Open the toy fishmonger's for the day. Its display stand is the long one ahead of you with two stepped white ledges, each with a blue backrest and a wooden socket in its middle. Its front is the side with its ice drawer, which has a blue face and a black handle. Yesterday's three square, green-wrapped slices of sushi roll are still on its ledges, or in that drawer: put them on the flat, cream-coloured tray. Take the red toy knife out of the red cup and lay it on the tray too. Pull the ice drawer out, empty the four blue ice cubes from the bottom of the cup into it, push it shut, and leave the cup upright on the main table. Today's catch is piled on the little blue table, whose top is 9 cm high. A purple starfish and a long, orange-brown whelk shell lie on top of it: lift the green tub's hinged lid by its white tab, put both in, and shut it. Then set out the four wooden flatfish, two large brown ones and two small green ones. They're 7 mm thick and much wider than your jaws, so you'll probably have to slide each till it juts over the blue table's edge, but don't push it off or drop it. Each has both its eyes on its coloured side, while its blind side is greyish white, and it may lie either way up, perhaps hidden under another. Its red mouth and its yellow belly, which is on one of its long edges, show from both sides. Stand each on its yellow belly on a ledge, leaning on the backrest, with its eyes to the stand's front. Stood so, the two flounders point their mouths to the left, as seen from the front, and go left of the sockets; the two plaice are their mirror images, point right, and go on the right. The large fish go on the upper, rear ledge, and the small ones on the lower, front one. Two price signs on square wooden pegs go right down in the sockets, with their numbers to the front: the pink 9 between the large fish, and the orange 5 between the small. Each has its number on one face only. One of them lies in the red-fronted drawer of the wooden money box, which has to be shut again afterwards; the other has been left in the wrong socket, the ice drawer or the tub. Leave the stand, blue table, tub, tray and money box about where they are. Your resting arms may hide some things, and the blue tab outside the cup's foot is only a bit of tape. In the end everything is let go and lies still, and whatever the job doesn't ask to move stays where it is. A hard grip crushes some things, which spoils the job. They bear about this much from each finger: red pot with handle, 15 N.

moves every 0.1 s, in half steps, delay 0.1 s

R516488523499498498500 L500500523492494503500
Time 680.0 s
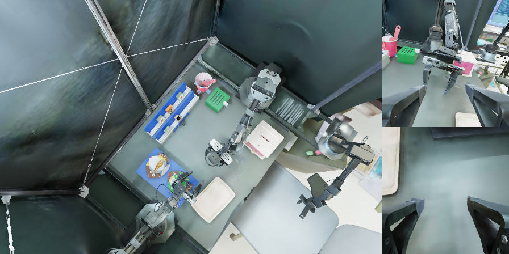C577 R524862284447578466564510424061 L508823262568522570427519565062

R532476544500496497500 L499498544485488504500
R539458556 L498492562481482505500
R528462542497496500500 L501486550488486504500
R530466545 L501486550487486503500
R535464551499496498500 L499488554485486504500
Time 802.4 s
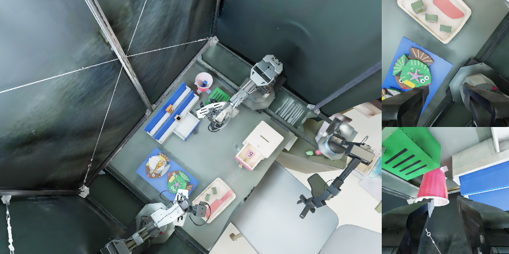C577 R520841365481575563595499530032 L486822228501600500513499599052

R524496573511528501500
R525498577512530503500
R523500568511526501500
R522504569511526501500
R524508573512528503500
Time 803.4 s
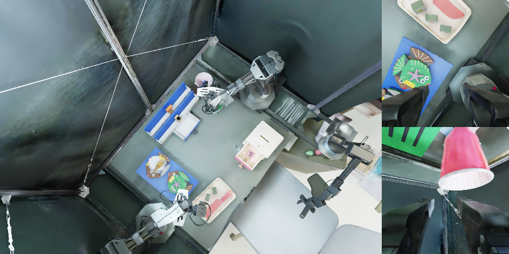C577 R527842391502567574600505492032 L486822228501600500513499599052

R511528527506508495500
R510526523506508495500
R509524518506506495500
R509520518506506495500
R505512509503504498500
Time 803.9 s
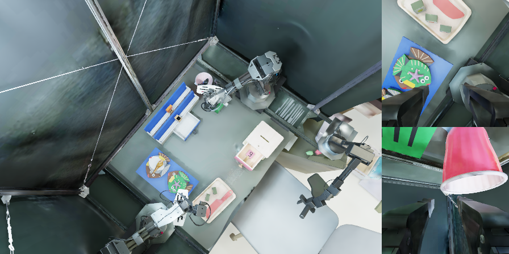C577 R528845396506565575599505487032 L486822228501600500513499599052

R500502500500502500500
hold
hold
hold
hold
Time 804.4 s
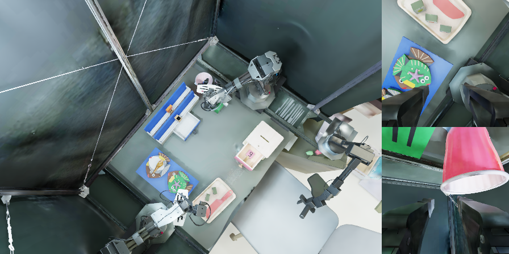C577 R529846396507566575599506486032 L486822228501600500513499599052

R500504500
hold
hold
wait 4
R502520506502500499500
R506534513
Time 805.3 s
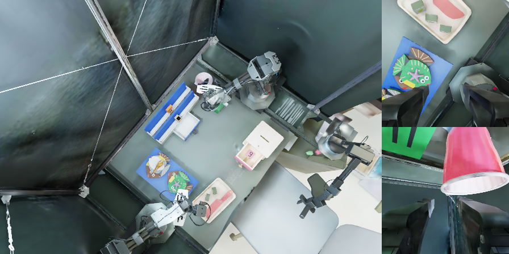C577 R529846396507565575599505486032 L486822228501600500513499599052

R509540518502500496500
R510538520503500495500
R511532517
R510528513
R510524513
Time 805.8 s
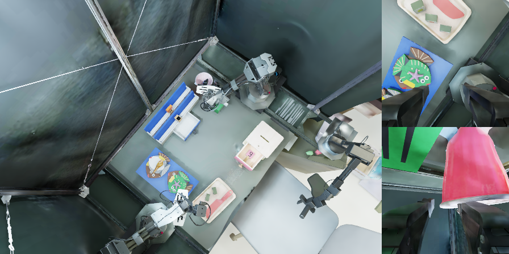C577 R529853398508565576599505485032 L486822228501600500513499599052

R510522513
R510516513
R505506503499498498500
R502500499497498500500
R504498499
